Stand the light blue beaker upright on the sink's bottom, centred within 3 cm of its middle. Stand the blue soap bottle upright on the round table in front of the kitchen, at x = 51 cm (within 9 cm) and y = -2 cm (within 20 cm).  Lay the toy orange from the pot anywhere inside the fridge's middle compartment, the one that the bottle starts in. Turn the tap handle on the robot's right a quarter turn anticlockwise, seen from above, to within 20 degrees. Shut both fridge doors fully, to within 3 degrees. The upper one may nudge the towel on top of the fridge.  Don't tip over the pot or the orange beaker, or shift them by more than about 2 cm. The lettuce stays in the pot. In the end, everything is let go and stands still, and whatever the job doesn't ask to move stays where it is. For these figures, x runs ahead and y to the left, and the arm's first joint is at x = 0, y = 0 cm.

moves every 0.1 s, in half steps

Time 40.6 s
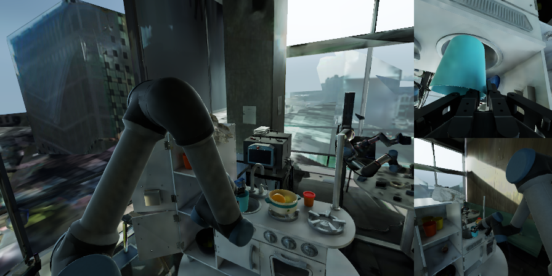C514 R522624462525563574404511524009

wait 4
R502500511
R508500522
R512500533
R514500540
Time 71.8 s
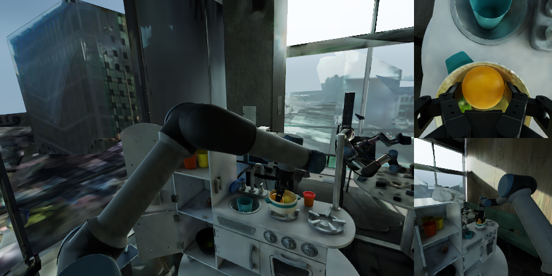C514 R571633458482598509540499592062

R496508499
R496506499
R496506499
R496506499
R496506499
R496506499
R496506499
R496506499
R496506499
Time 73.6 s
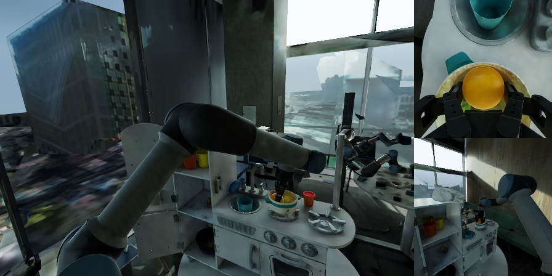C514 R571633458481598508540500592055

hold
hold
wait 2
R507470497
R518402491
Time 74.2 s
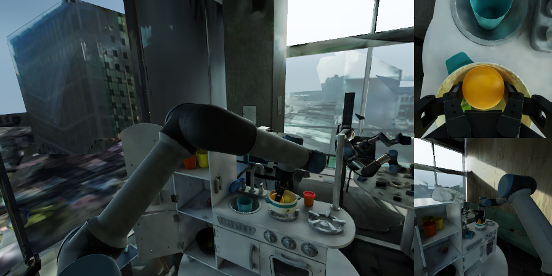C514 R571633458481598508540500592055

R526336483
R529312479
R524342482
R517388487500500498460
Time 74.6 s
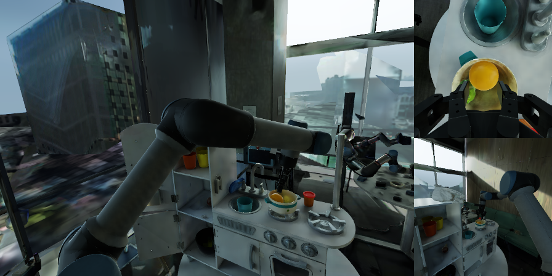C514 R573615457480598508540501592039

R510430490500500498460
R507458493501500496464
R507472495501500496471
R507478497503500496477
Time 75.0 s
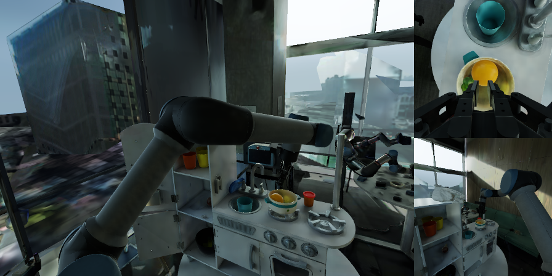C514 R574610456480598508539501592009

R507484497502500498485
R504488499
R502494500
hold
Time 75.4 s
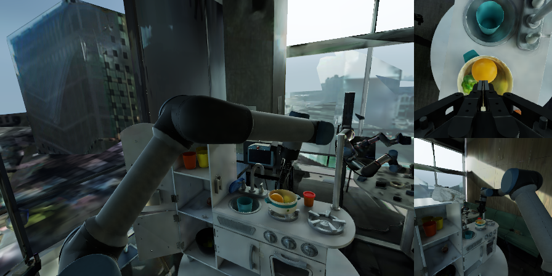C514 R575608455481598509539500592002

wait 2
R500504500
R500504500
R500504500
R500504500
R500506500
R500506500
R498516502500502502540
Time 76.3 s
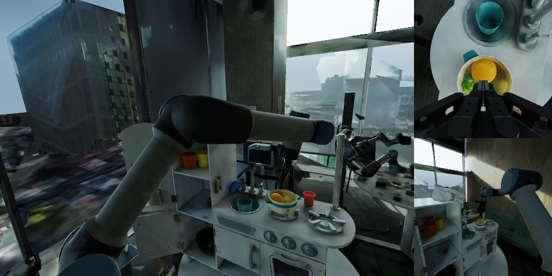C514 R575608456481598509539500592002

R496528501500504502540
R495538503501504504540
R493546505501506504540
R493542503501504504540
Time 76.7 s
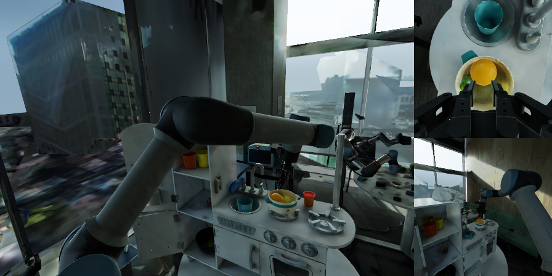C514 R575611456480598509541500591024

R493544503501504506536
R493544503503504507522
R491548502503504507518
R491550502503506507515
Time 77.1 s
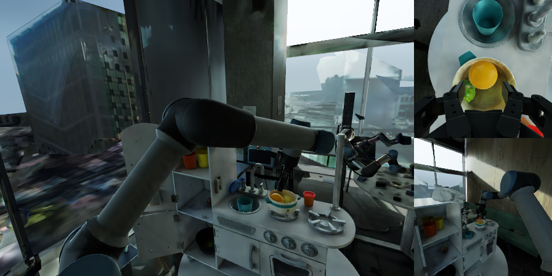C514 R574616457478597510542500591054

R491552502503506507506
R491548502501506506500
R491548502
R491546502
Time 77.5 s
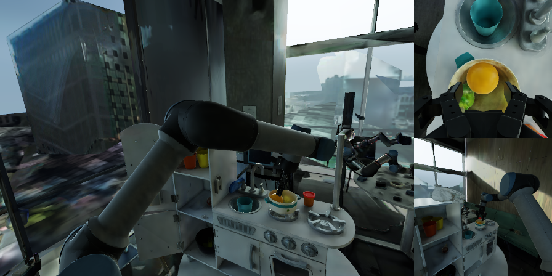C514 R573621457476596512544500590060

R491546502
R493538503
R491536502
R491532502
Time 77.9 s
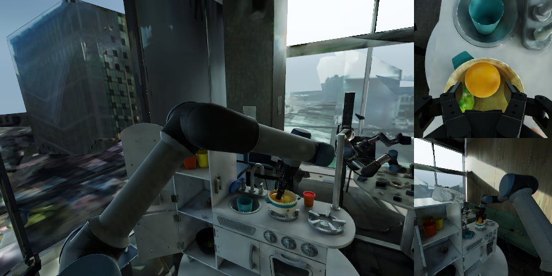C514 R573626457476596512545500589060

R491532502
R491526502
R491526502502502502500
R491524502
